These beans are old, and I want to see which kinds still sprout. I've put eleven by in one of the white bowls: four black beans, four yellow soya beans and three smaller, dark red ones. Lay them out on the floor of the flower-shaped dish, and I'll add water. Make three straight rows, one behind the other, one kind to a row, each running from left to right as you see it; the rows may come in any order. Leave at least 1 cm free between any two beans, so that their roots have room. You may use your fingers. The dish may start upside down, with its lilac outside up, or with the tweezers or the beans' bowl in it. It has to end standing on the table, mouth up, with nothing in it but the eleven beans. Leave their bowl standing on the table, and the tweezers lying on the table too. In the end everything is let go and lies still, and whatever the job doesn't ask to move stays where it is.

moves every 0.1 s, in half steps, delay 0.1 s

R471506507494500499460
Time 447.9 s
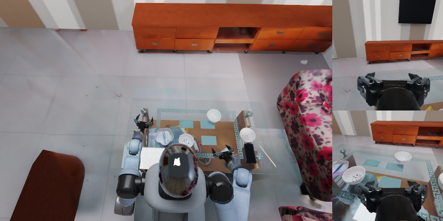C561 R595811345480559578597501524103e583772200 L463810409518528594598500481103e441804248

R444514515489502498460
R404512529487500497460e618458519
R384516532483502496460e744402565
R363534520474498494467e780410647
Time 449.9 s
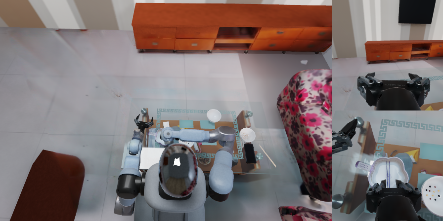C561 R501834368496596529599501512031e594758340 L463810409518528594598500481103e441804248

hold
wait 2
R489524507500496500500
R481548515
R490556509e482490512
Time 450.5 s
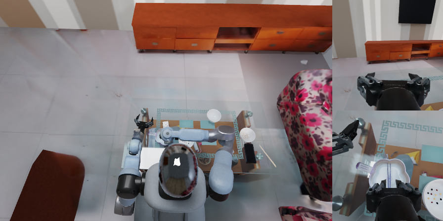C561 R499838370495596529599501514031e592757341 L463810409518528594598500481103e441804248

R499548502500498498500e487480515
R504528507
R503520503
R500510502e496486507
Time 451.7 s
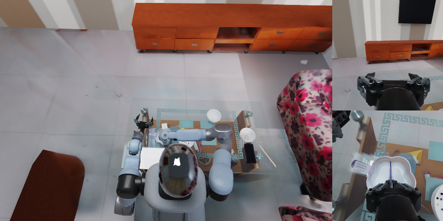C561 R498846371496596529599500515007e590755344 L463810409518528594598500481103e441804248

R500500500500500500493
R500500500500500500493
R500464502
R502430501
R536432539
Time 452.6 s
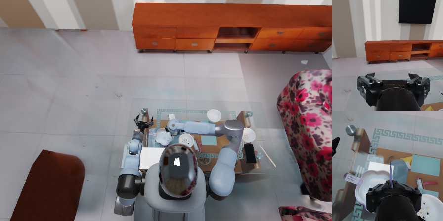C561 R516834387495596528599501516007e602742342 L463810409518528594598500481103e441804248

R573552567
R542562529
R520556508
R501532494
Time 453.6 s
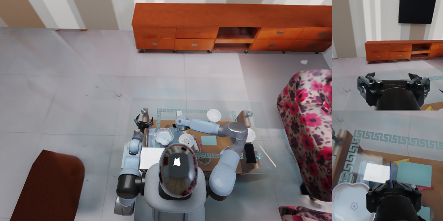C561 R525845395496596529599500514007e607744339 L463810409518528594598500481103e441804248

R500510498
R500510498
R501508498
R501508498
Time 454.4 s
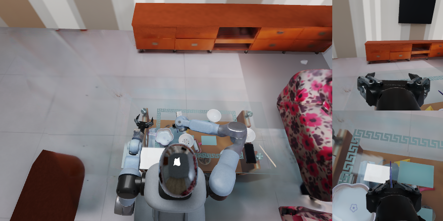C561 R524847396495596529599501514007e606743340 L463810409518528594598500481103e441804248

hold
hold
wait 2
R502498500
R502498500500500500516
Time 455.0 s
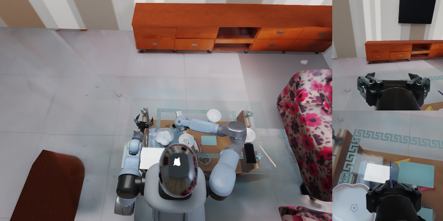C561 R524847395495596529599501514007e606743340 L463810409518528594598500481103e441804248

R500500500502500501516
R500500500502500501512
R499500496
hold
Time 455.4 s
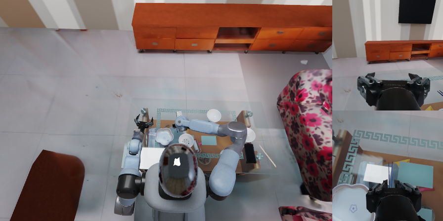C561 R524847396495595530599501514021e606743340 L463810409518528594598500481103e441804248

hold
hold
R503470497500500500493
R507438494500500498493
R510406483502500500495
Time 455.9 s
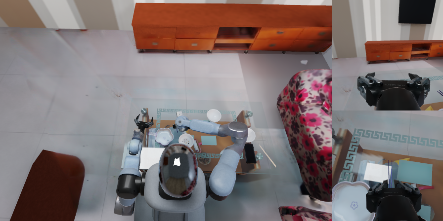C561 R526842394496596528599500514016e609740339 L463810409518528594598500481103e441804248

R514394464
R527436424
R534476393
R541502371
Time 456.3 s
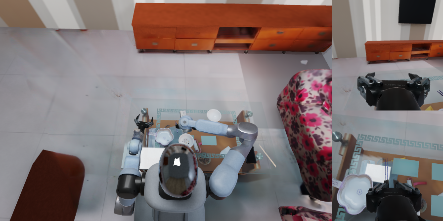C561 R532829381496595530599500513015e619734333 L463810409518528594598500481103e441804248

R541502371
R539502380
R536502384
R525500414
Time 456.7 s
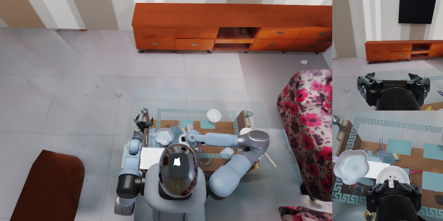C561 R541829357496595530599500513015e629734322 L463810409518528594598500481103e441804248

R515500441
R507498476
R504500491
hold
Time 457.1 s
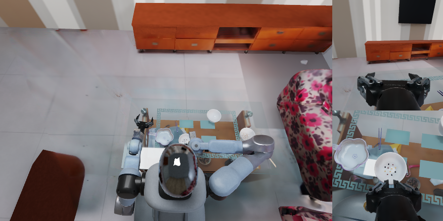C561 R543829349495596529599501514015e633735317 L463810409518528594598500481103e441804248

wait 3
R503528520
R503556538
R507562531
R506554517
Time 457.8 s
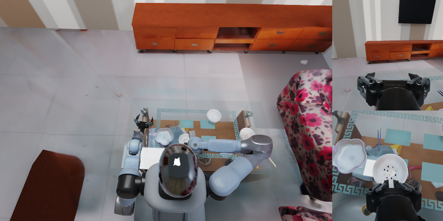C561 R543837354495595530599501514015e632737318 L463810409518528594598500481103e441804248

R501530506
R500512502
hold
hold
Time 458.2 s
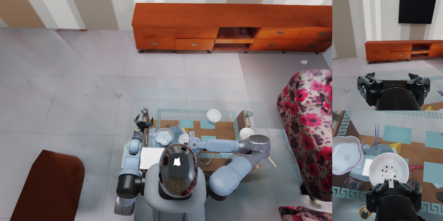C561 R544841355495596529599500514015e631739319 L463810409518528594598500481103e441804248

hold
R498506500
R500510498
R501510498
R500506500
R500506500
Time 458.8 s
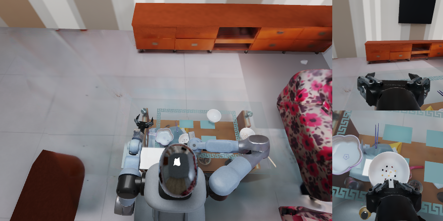C561 R544843355495596529599501514015e631739319 L463810409518528594598500481103e441804248

R500506500
R500506500
R498506500
R500506500
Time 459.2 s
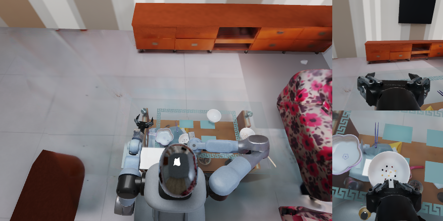C561 R544844355495596529599501514015e630740319 L463810409518528594598500481103e441804248

R500506500
R502506500
R500500500
hold
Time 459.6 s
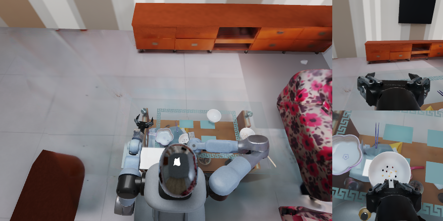C561 R543844355495595530599501514015e630740319 L463810409518528594598500481103e441804248

hold
hold
hold
R500502500500500500491
R500504500498500499491
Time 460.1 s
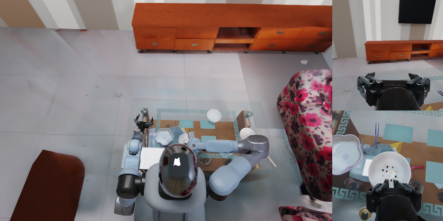C561 R543844355495595529599501514011e630740319 L463810409518528594598500481103e441804248

R500474500498500499495
R502442501
R472414513
R446406515
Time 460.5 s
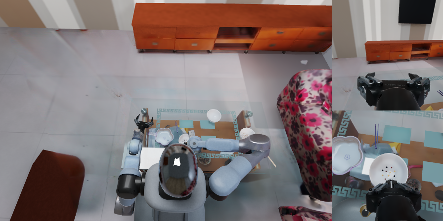C561 R543835354497596527599499513006e628738322 L463810409518528594598500481103e441804248

R407440524505496503505
R386482529
R381504526
R384506530
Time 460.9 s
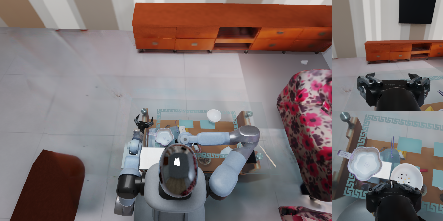C561 R521828359495596528599500515006e612738336 L463810409518528594598500481103e441804248

R384508530e381502569
R384508530e379494560
R399522534
R415538531
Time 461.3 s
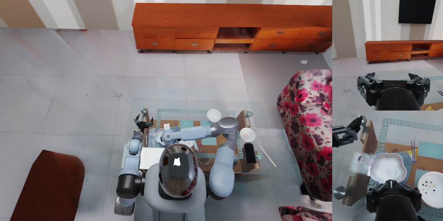C561 R497830364495596529599500516006e590740348 L463810409518528594598500481103e441804248

R453544519
R482540510e471498507
R497524507e487488507
R499504506
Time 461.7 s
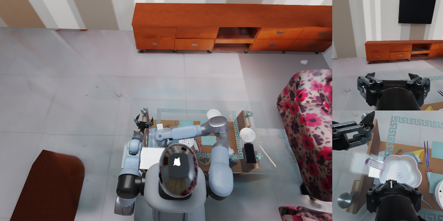C561 R490838366496596528599500515006e581743350 L463810409518528594598500481103e441804248

R499498504
hold
hold
R497518515
R496538528
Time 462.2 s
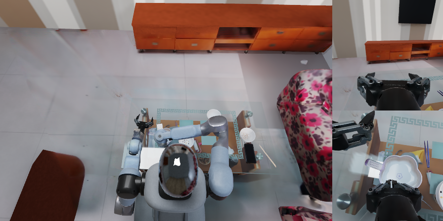C561 R490839367495596529599501515006e580743351 L463810409518528594598500481103e441804248

R500540518
R501530506
R500518500
R501512498
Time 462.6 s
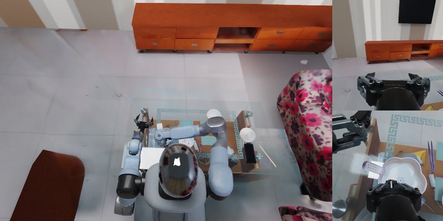C561 R490845370496596529599500514006e579744350 L463810409518528594598500481103e441804248

R500506498500500500514
R500504498500500500508e497494503
R500502498500500500505e497494503
hold
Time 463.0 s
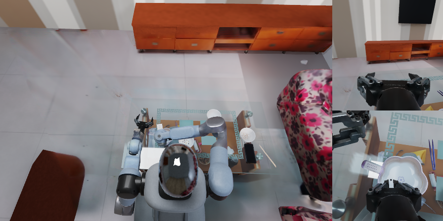C561 R490846370496596529599500515014e579744350 L463810409518528594598500481103e441804248

hold
hold
R500468500
R500434500
R529412491
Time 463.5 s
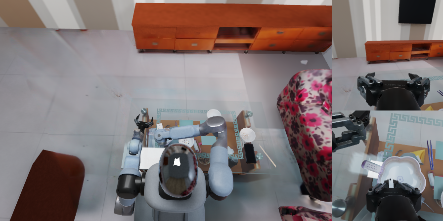C561 R490840370496596528599500514014e582741350 L463810409518528594598500481103e441804248

R564412475
R597450458
R609482447
R621502440
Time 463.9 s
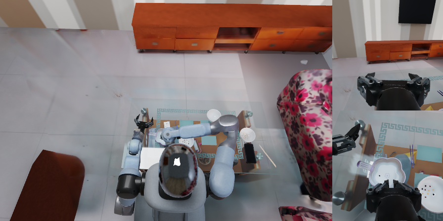C561 R509829364496596529599500513014e599733345 L463810409518528594598500481103e441804248

R618502441
R612502445e607468429
R608502444e602470418
R577498459
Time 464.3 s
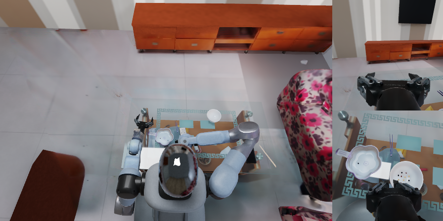C561 R533830354496595530599500514014e619729333 L463810409518528594598500481103e441804248

R550500468
R522498487
R506500492
hold
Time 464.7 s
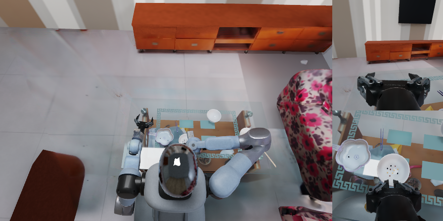C561 R540830350496596529599500514014e628728325 L463810409518528594598500481103e441804248

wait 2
R496520509
R494544520
R499560521
R501562520
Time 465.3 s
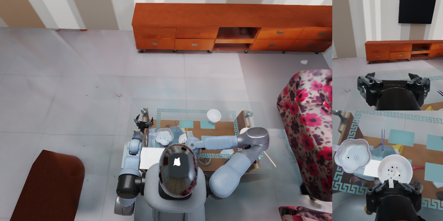C561 R539836353495595529599501515014e626730327 L463810409518528594598500481103e441804248

R503546512
R505528503
R502516500
R500514498
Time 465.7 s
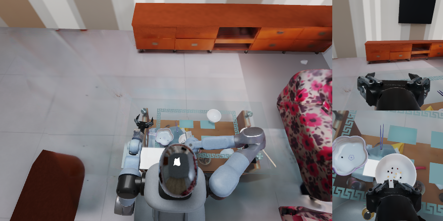C561 R539843355495596529599500515014e624733328 L463810409518528594598500481103e441804248

R500510500
R500506498
hold
hold
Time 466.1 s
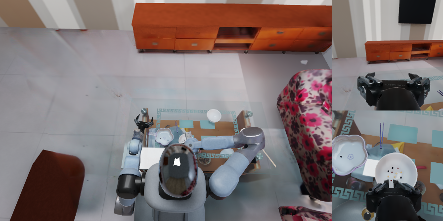C561 R539844355495596529599500515014e624734328 L463810409518528594598500481103e441804248

hold
hold
R502504500
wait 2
R502502500498500500491
R502502500498500500491
R504502499500502498495
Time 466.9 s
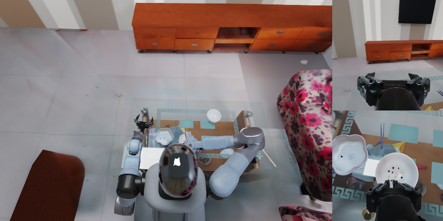C561 R538844355495596528599501515005e624734328 L463810409518528594598500481103e441804248

hold
hold
hold
R498472500500500500507
R498446500
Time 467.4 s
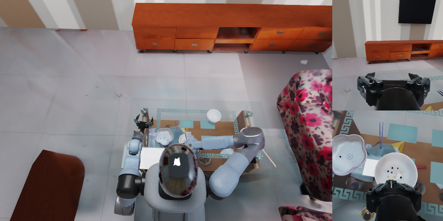C561 R539843354496596527599500514005e623732329 L463810409518528594598500481103e441804248

R475416516
R457404525
R422436545e448490549
R400476557e417512567
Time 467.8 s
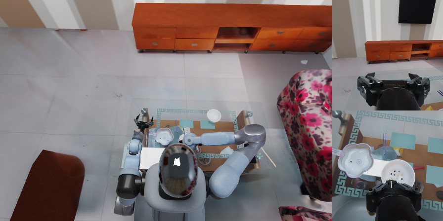C561 R531828358496596528599500514005e618729334 L463810409518528594598500481103e441804248

R395500558
R397504561
R400506563
R400508563
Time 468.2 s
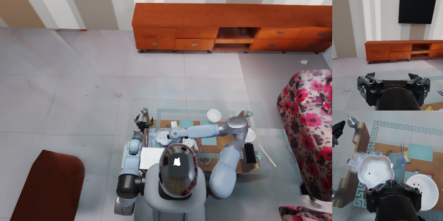C561 R508829369495596528599500515005e599732346 L463810409518528594598500481103e441804248

R414524555
R427538548
R460542532
R486538518
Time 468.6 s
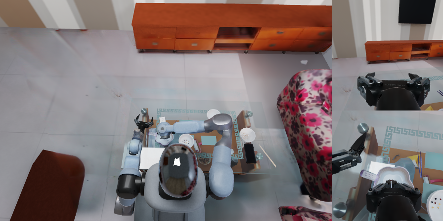C561 R493835378495596529599500515005e584736351 L463810409518528594598500481103e441804248

R500522508
R498504500
R499498502
R499498502
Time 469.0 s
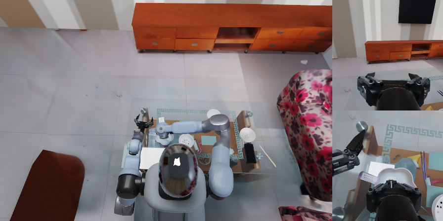C561 R493838378496596528599500514005e582739351 L463810409518528594598500481103e441804248

R499496502
R499496502
hold
R498520509
R496540517
R502542510
R503530503
R500518500
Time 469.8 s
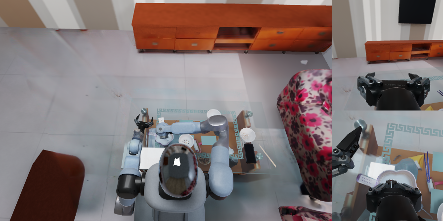C561 R493844381496596529599500514005e580741351 L463810409518528594598500481103e441804248

R500512498
R500506500500500500514e503512497
R500504500500500500509e505512497
R502502500498500500506
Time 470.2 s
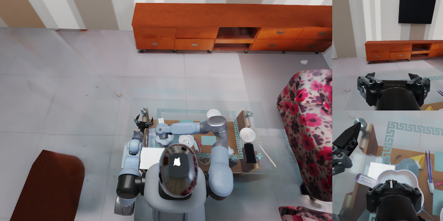C561 R492846381495596529599500515013e580743351 L463810409518528594598500481103e441804248

R504502501
R504502501
hold
R502470500
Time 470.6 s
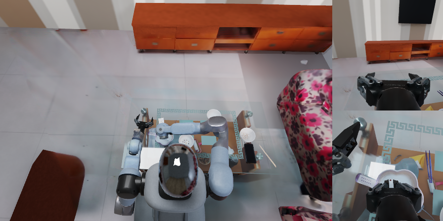C561 R493845381496596528599500514014e582741350 L463810409518528594598500481103e441804248

R502440500
R520414491
R545408475
R576442457
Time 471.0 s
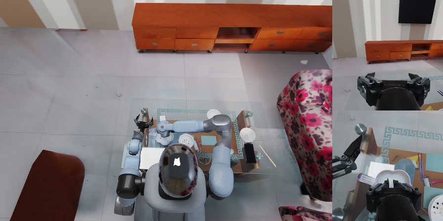C561 R499832379496596528599500513014e589737349 L463810409518528594598500481103e441804248

R594476445
R608500435
R604500436
R604500436
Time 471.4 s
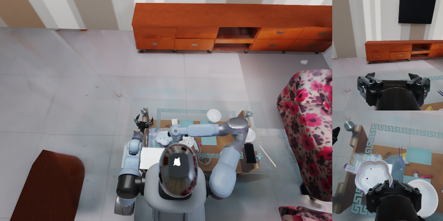C561 R521829368496596529599500513014e610732339 L463810409518528594598500481103e441804248

R604498434
R598498438
R591500441
R564500458
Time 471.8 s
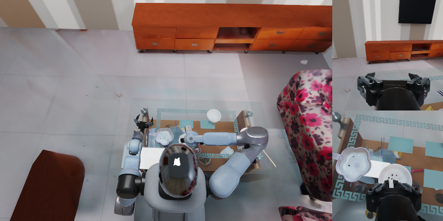C561 R542830357496596529599500514014e628729325 L463810409518528594598500481103e441804248

R540498470
R515496486
R503498493
R498498499
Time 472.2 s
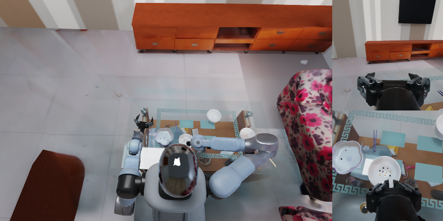C561 R548830354496596528599500514014e634728317 L463810409518528594598500481103e441804248

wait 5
R498522511
R497544521
R499560523
R501564520
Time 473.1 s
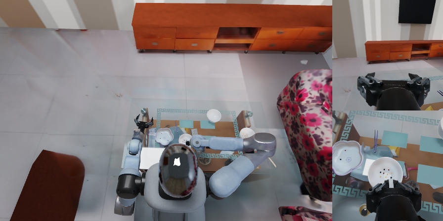C561 R546836357495596529599501515014e633730318 L463810409518528594598500481103e441804248

R503546512
R505528503e498524499
R502516501e499520496
R504514499
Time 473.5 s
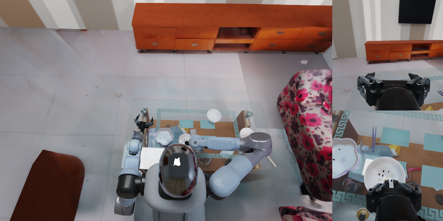C561 R546843358495596528599501515014e631734320 L463810409518528594598500481103e441804248

R502508501
R500506500
hold
hold
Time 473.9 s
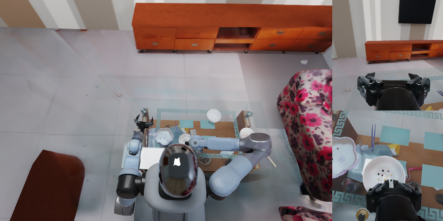C561 R547844358495596528599500515014e631735320 L463810409518528594598500481103e441804248

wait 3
R500502500
hold
hold
R502502500500500500492
R502502500500500500492
R502502500500500500495
R500500500
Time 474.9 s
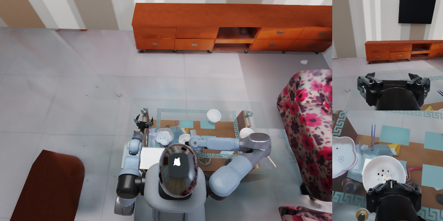C561 R547844358495596529599500515006e631734320 L463810409518528594598500481103e441804248

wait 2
R500472500500500500506
R500444500
R472414511
R449404512
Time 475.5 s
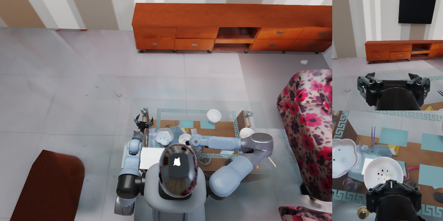C561 R546835358497596527599500513006e629733322 L463810409518528594598500481103e441804248

R410438519e445506564
R386478523e414526586
R379502518
R385504525
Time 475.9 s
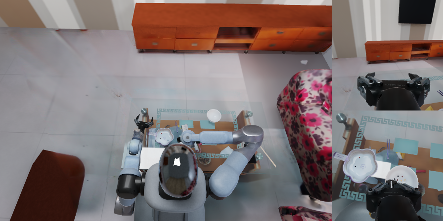C561 R525828361495596528599500515006e616734335 L463810409518528594598500481103e441804248

R385506525
R385508525
R401524524e394506548
R415538522e405506535
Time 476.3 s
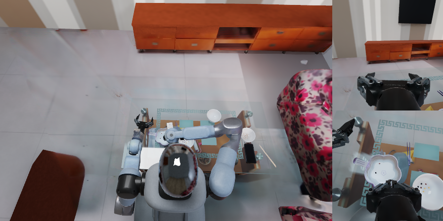C561 R501831365495596528599501515006e595738347 L463810409518528594598500481103e441804248

R455540519
R482536510
R499522504
R496506501
